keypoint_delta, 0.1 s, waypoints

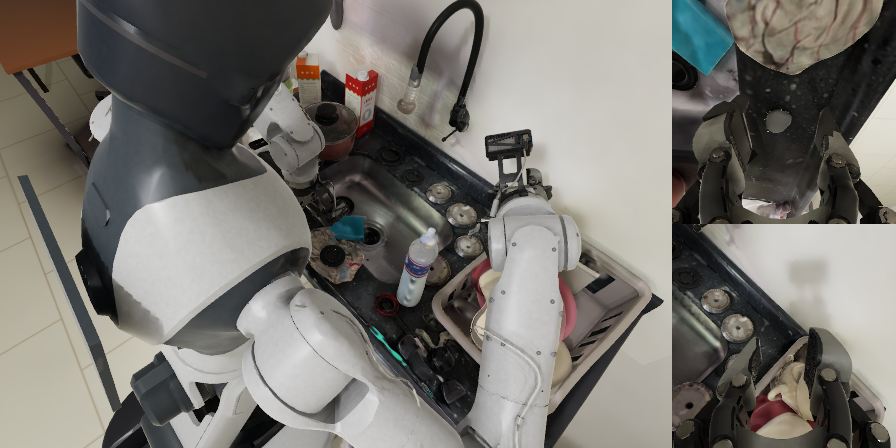R 353 490 463, 35 40 85, 90 -39 -19, 38. L -78 732 562, 0 100 1, -69 0 -72, 52. Camera 777, 1 81 59, 100 -1 0

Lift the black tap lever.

R490514545482499502478485518 L519500476498500495506500501
